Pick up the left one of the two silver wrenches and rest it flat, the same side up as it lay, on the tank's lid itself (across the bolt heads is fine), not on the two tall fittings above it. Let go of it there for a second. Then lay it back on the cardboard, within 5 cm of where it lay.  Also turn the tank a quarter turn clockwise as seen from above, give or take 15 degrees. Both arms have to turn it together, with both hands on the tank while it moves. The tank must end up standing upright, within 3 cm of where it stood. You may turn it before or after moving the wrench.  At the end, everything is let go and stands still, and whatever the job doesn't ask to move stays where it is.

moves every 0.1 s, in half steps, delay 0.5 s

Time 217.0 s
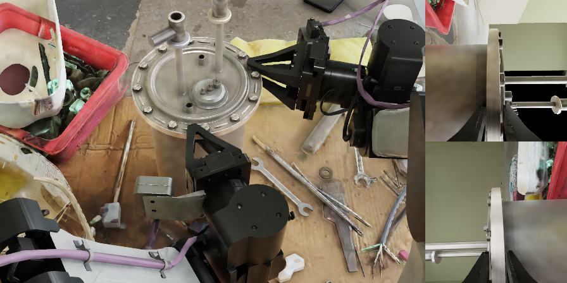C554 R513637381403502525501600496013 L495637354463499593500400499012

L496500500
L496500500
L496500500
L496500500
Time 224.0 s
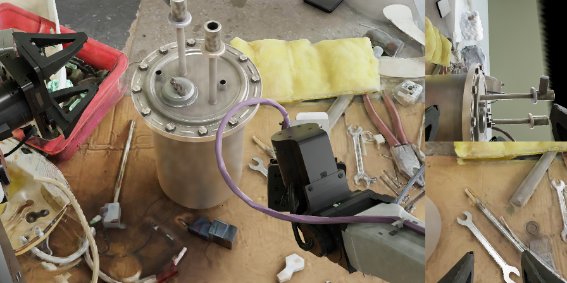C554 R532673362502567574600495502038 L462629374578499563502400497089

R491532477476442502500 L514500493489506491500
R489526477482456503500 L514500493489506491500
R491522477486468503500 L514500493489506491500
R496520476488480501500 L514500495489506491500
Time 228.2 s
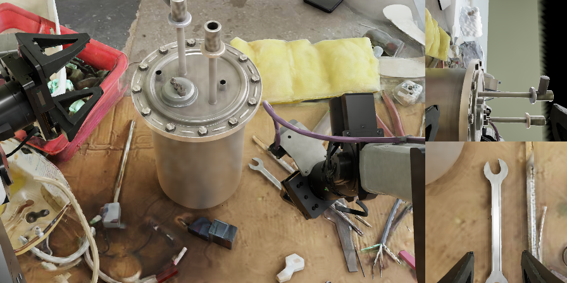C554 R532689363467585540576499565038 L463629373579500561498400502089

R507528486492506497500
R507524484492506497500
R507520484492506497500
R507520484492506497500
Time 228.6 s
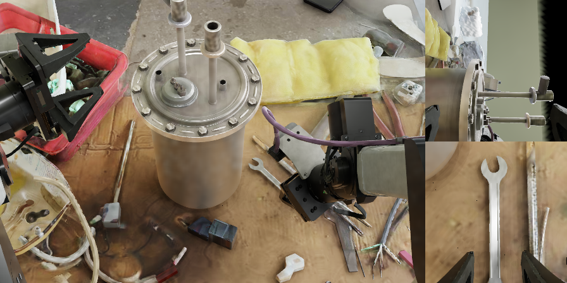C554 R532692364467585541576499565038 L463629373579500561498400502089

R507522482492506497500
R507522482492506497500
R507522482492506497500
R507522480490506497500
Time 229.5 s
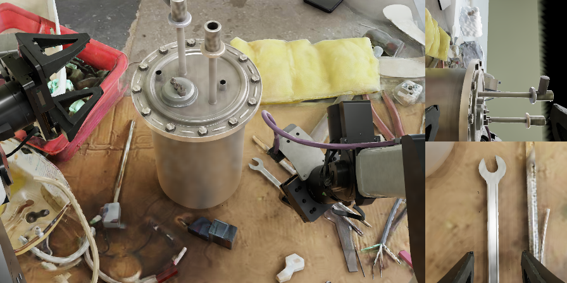C554 R532693364467585542576498564038 L463629373579500561498400502089

R507518482492504497500
R507516484492504496500
R505516486492504496500
R505514486494504498500
R505514486494504498500
R505514486494504498500
R505514488494504498500
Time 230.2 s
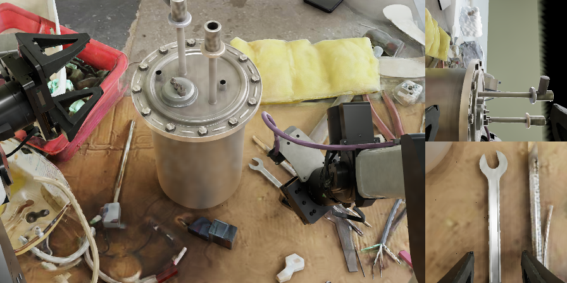C554 R532693364467585541577499564038 L463629373579500561498400502089

R505512488494504498500
R505512488494504498500
R505512488494504498500
R505512488494502498500
R505514488494502498500
R505512488494502498500
R505512488494502498500
R505512490494502498500
R505512488494502498500
R505514488494502498500
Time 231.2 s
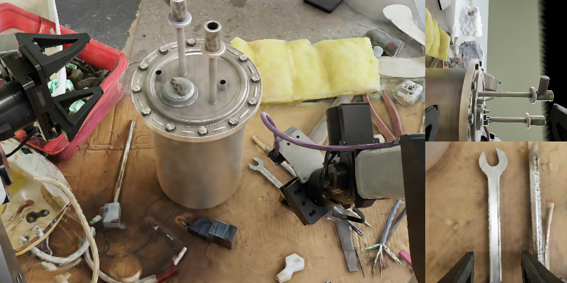C554 R532694363468586541577499564038 L463629373579500561498400502089

R505516488494502498500
R505516488494502498500
R505514490
R505514490
R505514490
R505514490
R505514490
R505514488
R505512488
R505512488494502498500
R505512488494502498500
R505512488494502498500
R505514488494502498500
R505514488494502498500
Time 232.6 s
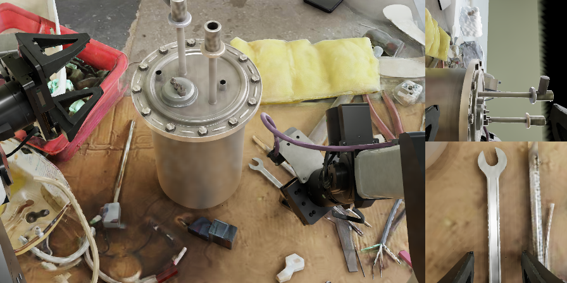C554 R532694364468585541577499563038 L463629373579500561498400502089

R505510488494502498495
R505508486494500498495
R505508486494500498465
R505508486494500498467
R505510486494500496488
R505508488494500496493
R505508488496500496493
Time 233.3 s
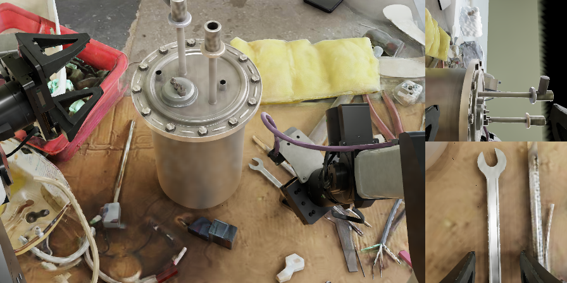C554 R532694364467585541578499563034 L463629373579500561498400502089

R505508488496500496493
R505496488
R507482488494500496493
R510444497
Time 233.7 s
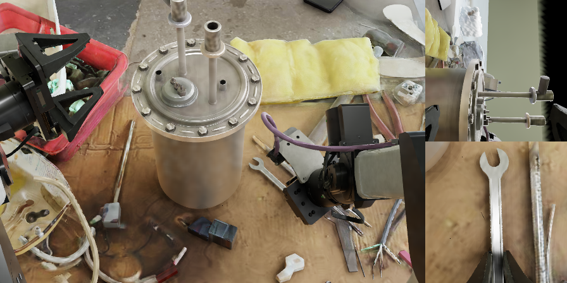C554 R532694364467585541578500563008 L463629373579500561498400502089

R514406505
R518366525
R523342542
R531338546504492502493
R534346540498484502493
R524350534496474504493
R512356531492468503493
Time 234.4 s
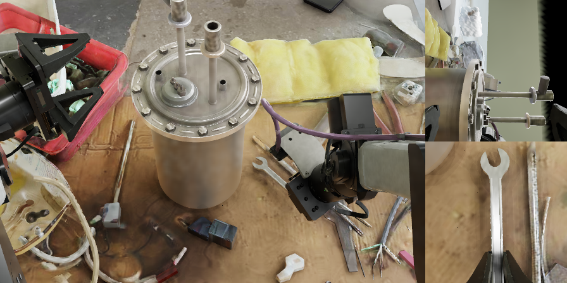C554 R533688363469588537578501563008 L463629373579500561498400502089

R489358519492464505493
R473354510492462505493
R440360490492464507493
R416368473492464507493
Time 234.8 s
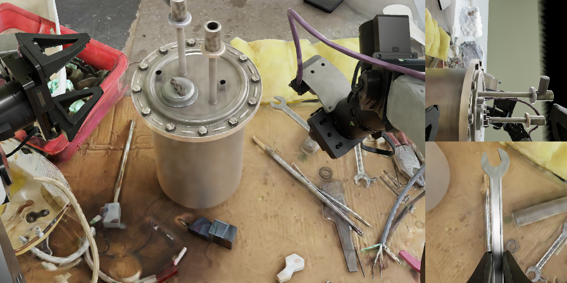C554 R540662375471586542578496563008 L463629373579500561498400502089

R393412445488470507493
R386448431488476507493
R406482428488486507493
R426486439494496506493
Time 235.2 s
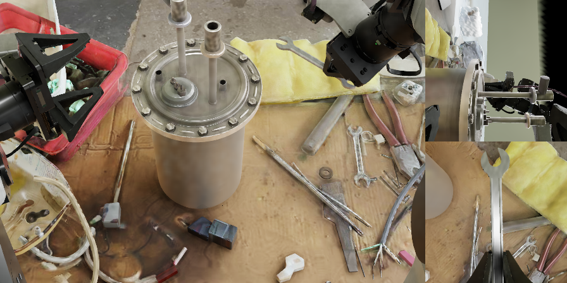C554 R541639385467586538569494572008 L463629373579500561498400502089

R455480457502502506493
R472470474510504505493
R487466491512506505493
R494468498512504505493
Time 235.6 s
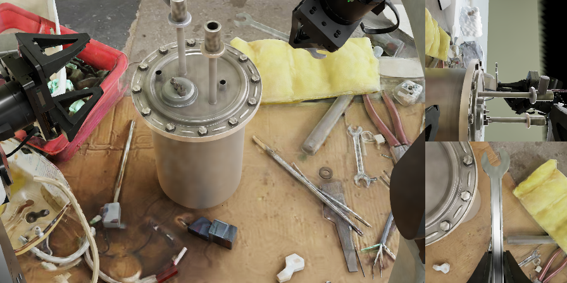C554 R525627381461588529556498583008 L463629373579500561498400502089

R496470500512502505493
R496470500512500507493
R496470498512500507493
R494470498512500507493
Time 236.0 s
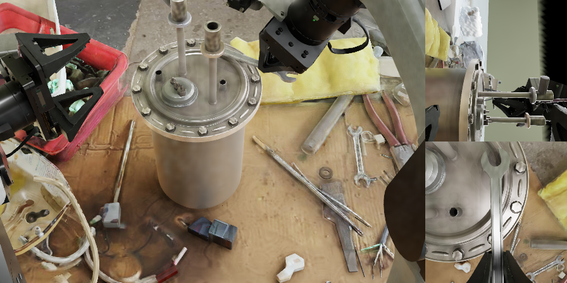C554 R517629374461589522554503584008 L463629373579500561498400502089

R494468498512500507493
R494466498512500507493
R494466498512500507493
R494466496512500507493
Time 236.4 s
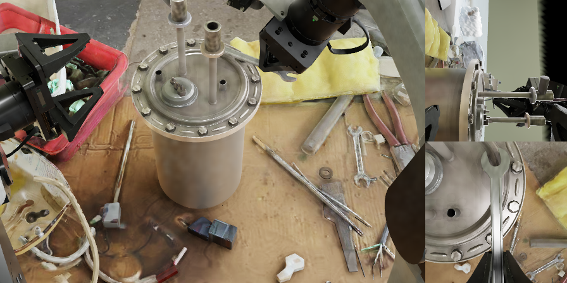C554 R517629374461589523556503583008 L463629373579500561498400502089

R494466496512500507493
R496466496512500505493
R496466496512500505493
R479470491512500505493
R463472486512500507493
R465472488512500507493
R474480492512500507493
R488488499514502507493
R490494499512502505493
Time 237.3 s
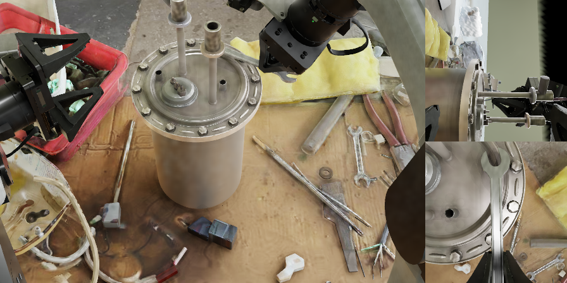C554 R517629374461589523556503583008 L463629373579500561498400502089

R492486501514502507493
R494488504510502505493
R494494502510502505493
R496498500508502503493
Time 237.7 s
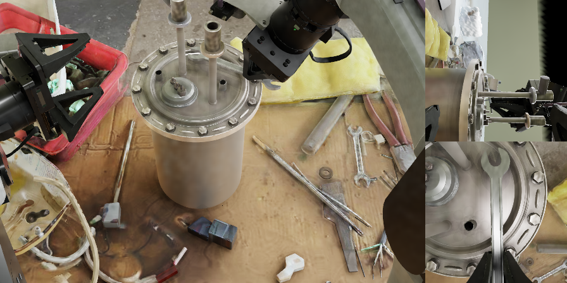C554 R512631372461589522555503584008 L463629373579500561498400502089

R496500498506502502493
R498502498
R498504498
R498504496
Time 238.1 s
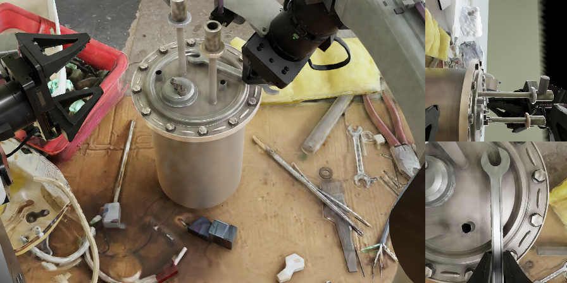C554 R512632372460588525556501583009 L463629373579500561498400502089

R500502496
R500500494
R502500494
R502500494
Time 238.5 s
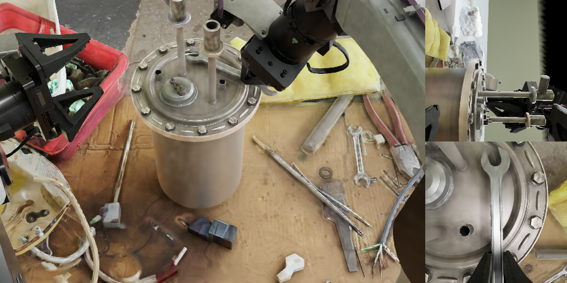C554 R512633372459587528556500583009 L463629373579500561498400502089

R502500494
R500500494
R502500494
R502500494
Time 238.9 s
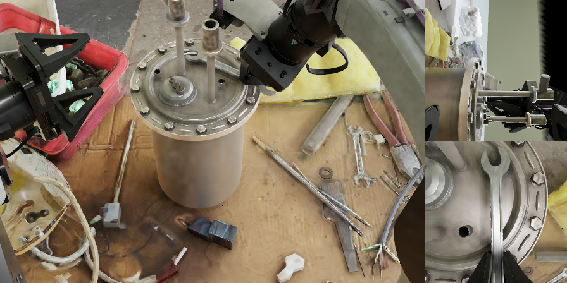C554 R511633373458586528556500583009 L463629373579500561498400502089

R500500494
R502500494
R502500494
R500500494
R500500498500500498526
R500498502500500498526
R498496500500500500520
R496496500
R496496500
R496496498
R496496498
R496496498
R496496498
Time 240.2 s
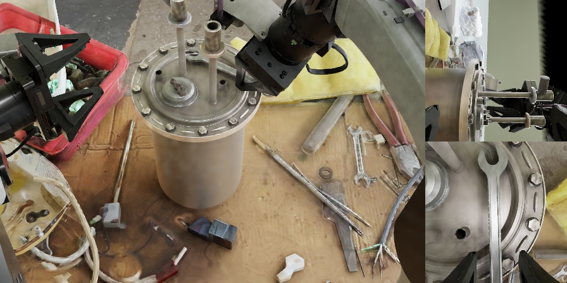C554 R512633373460587529557499582034 L463629373579500561498400502089

R496496500
R496496498
R496496498
R496496498
R496496500
R496496500
R496496500
R496496498
R496496498
R498496500
R498496500
R498496500
R498496500
R498496500
R498496500
R498496500
R498496500
R498496500
R498496500
R498496502
R498502502502498502488
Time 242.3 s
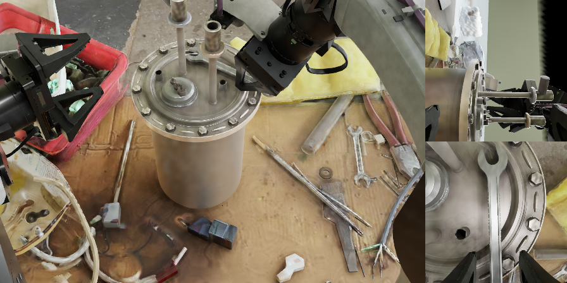C554 R512633373460587528557499582034 L463629373579500561498400502089

R498506502502498502488
R498506502502500500472
R500506502502500500478
R500506504502500500493
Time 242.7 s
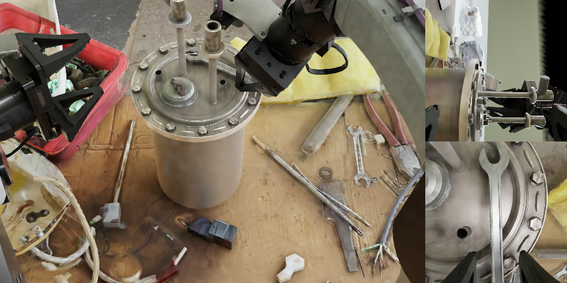C554 R512633373460587528557500582034 L463629373579500561498400502089

R500506504502500500493
R500506504502500500493
R502496504
R502488504
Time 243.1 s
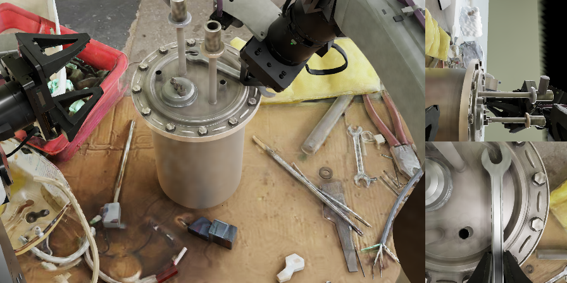C554 R511634372459587527556500583008 L463629373579500561498400502089

R518466507
R535444510
R570444530
R601458546
R625506544498506500493
R632544534498512500493
R595592494498514500493
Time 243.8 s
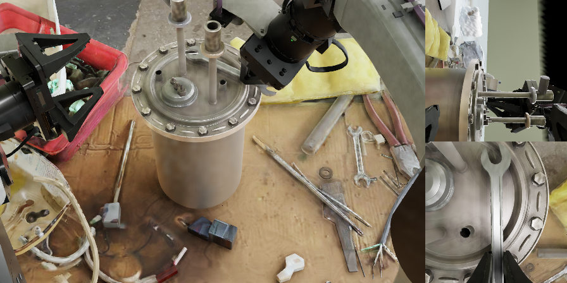C554 R512631373459587527556501583008 L463629373579500561498400502089

R558622472502516500493
R513630457512518499493
R488612465524524498493
R479600483530526496493
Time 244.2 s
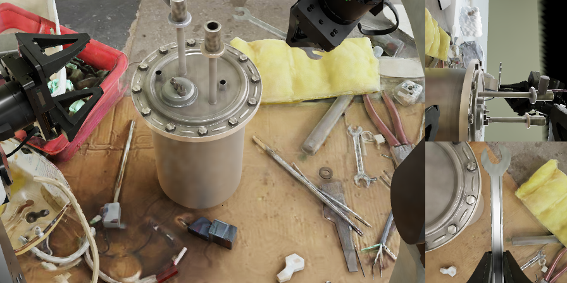C554 R529626382461587531562500578008 L463629373579500561498400502089

R474598494530526496493
R482594507528522496493
R487588513526516498493
R494572524526512498493
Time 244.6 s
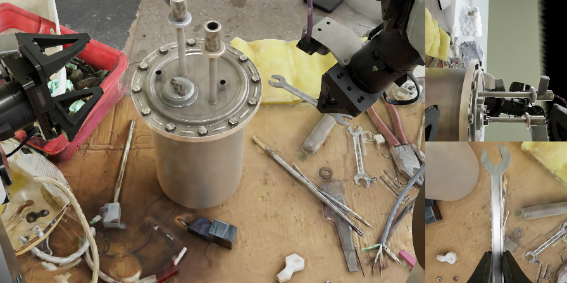C554 R539652371463590523569510571008 L463629373579500561498400502089

R496560530526510498493
R498550532524508498493
R500546528520506499493
R502530526516504499493
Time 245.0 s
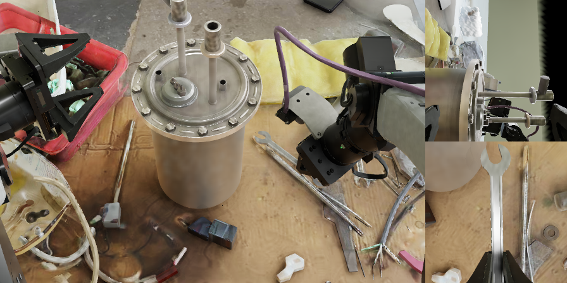C554 R533673361467590527575508566008 L463629373579500561498400502089

R504518526516504499493
R504504524514504499493
R505500518512504499493
R505498512508504497493
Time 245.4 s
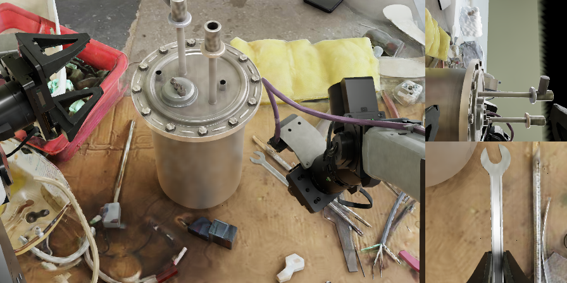C554 R532685360468589532577505564008 L463629373579500561498400502089

R505500508506504496493
R506500506506504496493
R506500506506502498493
R506500506506502498493
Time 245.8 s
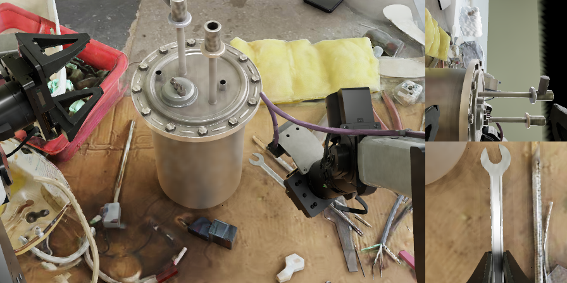C554 R532688362468588535577503564008 L463629373579500561498400502089

R506500506506502498493
R506500506506502498493
R506500506506502498493
R504500506506502498493
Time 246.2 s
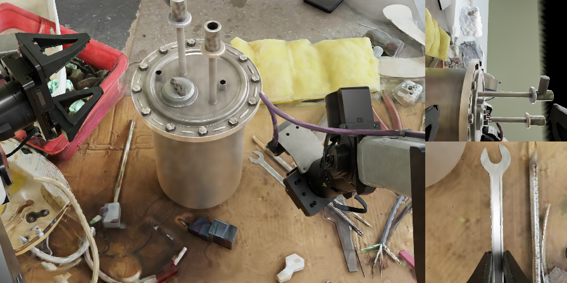C554 R532688363468587536577502564008 L463629373579500561498400502089

R504500506
R504498506
R504498504
R504498504
R504500502
R504500502
R504500502
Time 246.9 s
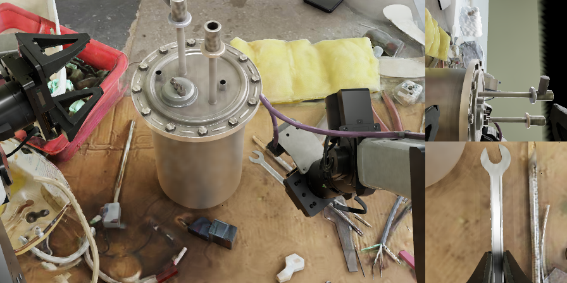C554 R532688363468587537577501564009 L463629373579500561498400502089

R504500502
R504498502
R504498502
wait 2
R502508502
R500520502
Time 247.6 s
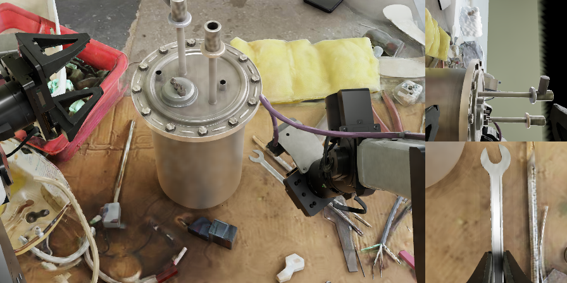C554 R532688363468587538577501564009 L463629373579500561498400502089

R500526502
R500530502
R502522504
R502514506
R500508506
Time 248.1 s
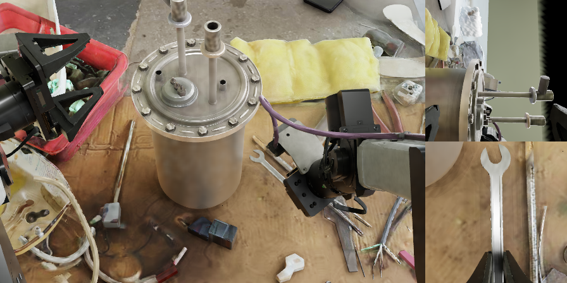C554 R532689363468587539577500563009 L463629373579500561498400502089

R500508506
R500506504500500500523
R502506502500502500523
R500504500500500500517
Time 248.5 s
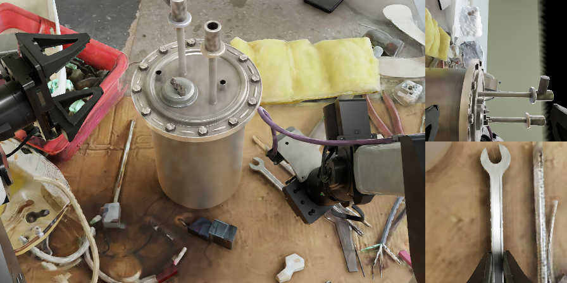C554 R532693363469587538577500563009 L463629373579500561498400502089

R500504498
R500504496
R500506494
R500494494
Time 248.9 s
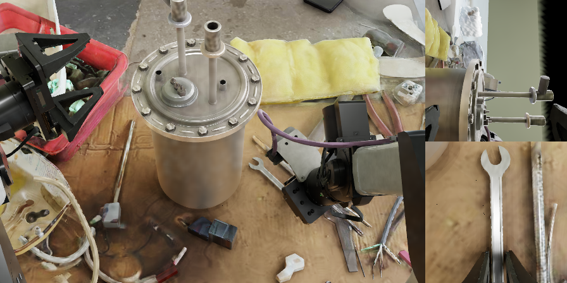C554 R532694364469587539577500563021 L463629373579500561498400502089

R502482494
R504450492496500500540
R508416495498500500540
R514394497500500500540
R521392489498500500521
R528406472492498499511
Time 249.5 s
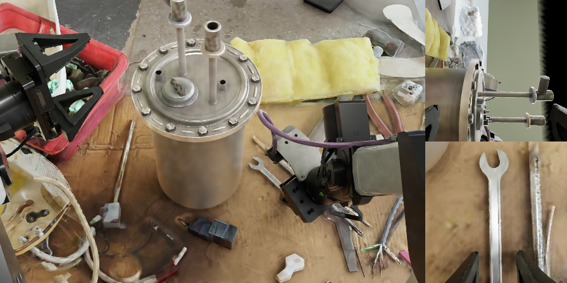C554 R532694364469586539577500563030 L463629373579500561498400502089

R530412462488498499500
R522432461490496501500
R514450467490494501500
R502474470490492501500
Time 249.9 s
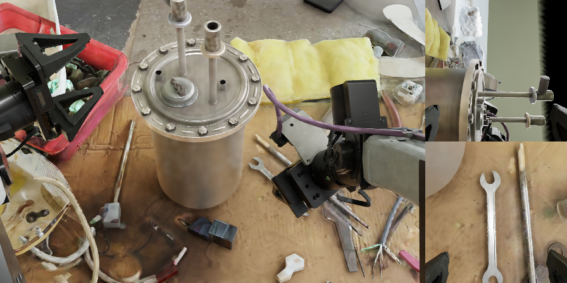C554 R533681365469585542578497562084 L463629373579500561498400502089

R497486478492494501500
R497488486496494502500
R497486492
R496484496
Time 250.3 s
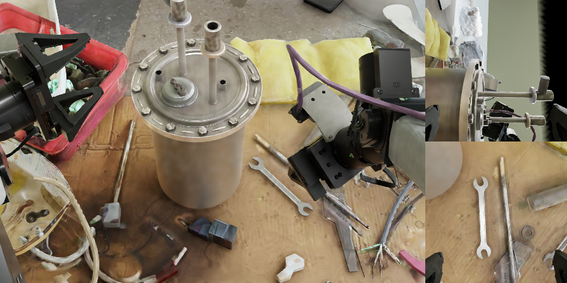C554 R538668364471586543579497561089 L463629373579500561498400502089

R496484500
R496484500
R496484500
R496484500
